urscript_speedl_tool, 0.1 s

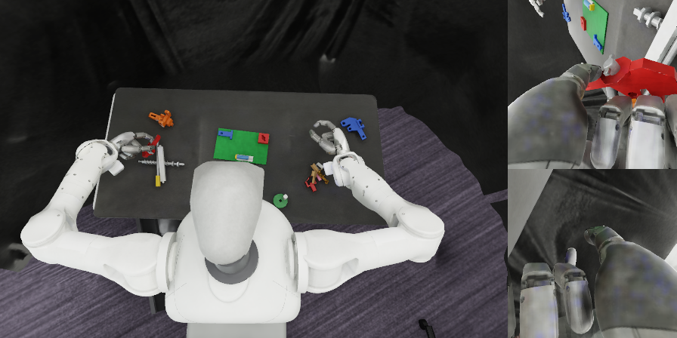R 241 1060 489, -85 22 49, -53 -32 -78, 27, tips -38 -81 196, -36 -114 195, -17 -77 100, 3 -78 93, 23 -84 83. L -377 1118 443, 86 50 -3, -31 59 74, 17, tips -42 82 195, -41 108 196, -20 75 101, 1 77 96, 18 80 85. Camera 1240, 1 95 30, 100 -1 0

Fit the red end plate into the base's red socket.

speedl(in_tool([0.000, 0.000, 0.000, 0.00, 0.00, 0.00]), a=5) # right
rq_move(179) # right
set_thumb([0.000, 0.000, 0.000]) # right
set_index([0.000, 0.000, 0.000]) # right
set_middle([0.000, 0.000, 0.000]) # right
set_ring([0.000, 0.000, 0.000]) # right
set_little([0.000, 0.000, 0.000]) # right
speedl(in_tool([-0.028, -0.042, 0.031, 0.20, -0.18, 0.02]), a=5) # left
rq_move(255) # left
set_thumb([0.000, 0.000, 0.000]) # left
set_index([0.000, 0.000, 0.000]) # left
set_middle([0.000, 0.000, 0.000]) # left
set_ring([0.000, 0.000, 0.000]) # left
set_little([0.000, 0.000, 0.000]) # left
